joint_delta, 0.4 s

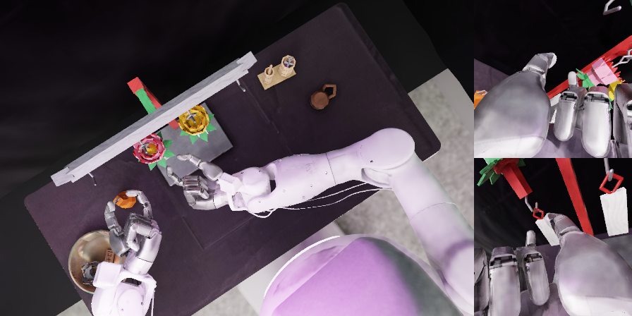R joints 66 -19 -3 85 101 10 9, 513 117 191, 91 25 34, 16 -95 27, 29, tips -51 -75 196, -48 -113 196, -27 -77 97, -7 -80 91, 11 -88 81. L joints 20 -71 63 108 118 -22 -21, 501 252 292, 97 -10 21, -10 -99 0, 34, tips -50 74 194, -49 116 194, -27 77 97, -6 80 92, 12 87 83. Camera 379 24 1045, 6 -5 -100, -58 -81 0

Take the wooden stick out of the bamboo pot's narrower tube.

R544440457526347422494499m500500500 L500500500500500500500502t500500500i500499500r500500500
